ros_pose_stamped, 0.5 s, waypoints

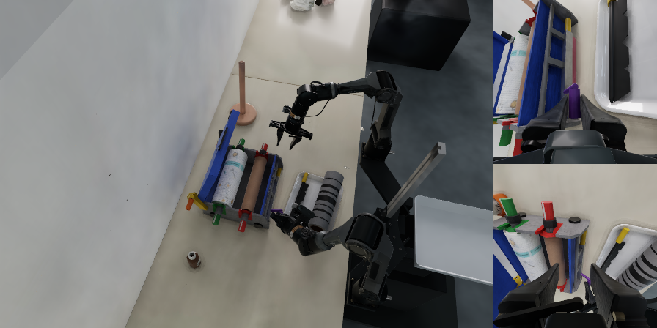R 362 -138 186, 18 31 -93, -98 1 -19, 43. L 321 104 59, 51 -60 -61, -77 0 -64, 16. Camera 316 639 1234, 13 -52 -84, -97 -25 0
right_pose: {position: {x: 0.3623, y: -0.1383, z: 0.1856}, orientation: {x: -0.703, y: 0.687, z: 0.044, w: 0.178}}
right_gripper: {position: 0.0434}
left_pose: {position: {x: 0.3206, y: 0.1042, z: 0.0592}, orientation: {x: -0.555, y: 0.706, z: -0.440, w: 0.015}}
left_gripper: {position: 0.0163}

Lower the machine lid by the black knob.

right_pose: {position: {x: 0.4148, y: -0.1605, z: 0.2311}, orientation: {x: -0.703, y: 0.655, z: -0.043, w: 0.274}}
right_gripper: {position: 0.0444}
left_pose: {position: {x: 0.3244, y: 0.1028, z: 0.0455}, orientation: {x: -0.550, y: 0.706, z: -0.447, w: 0.010}}
left_gripper: {position: 0.0093}
